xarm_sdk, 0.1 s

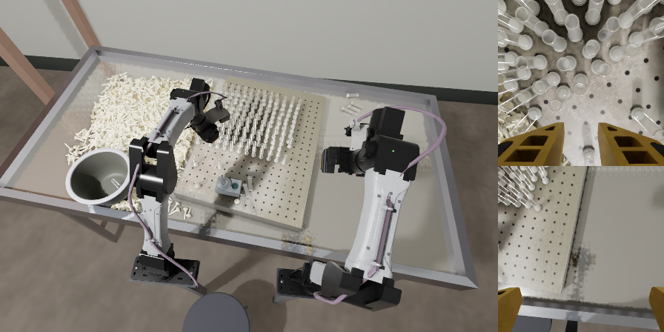R 272 -272 351, 45 0 -89, 1 -100 1, 94. L 466 148 159, 20 -19 -96, -71 -70 -1, 23. Camera -103 -25 958, 49 2 -87, 8 -100 2
right.set_servo_cartesian([271.9, -271.9, 350.9, 179.5, -26.5, 0.8])
right.set_gripper_position(850)
left.set_servo_cartesian([465.6, 147.6, 159.2, -179.2, -16.1, -45.6])
left.set_gripper_position(207)

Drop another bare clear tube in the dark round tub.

right.set_servo_cartesian([272.1, -271.9, 351.1, 179.5, -26.6, 0.8])
left.set_servo_cartesian([486.9, 109.1, 162.3, -177.5, -17.4, -48.1])
left.set_gripper_position(202)
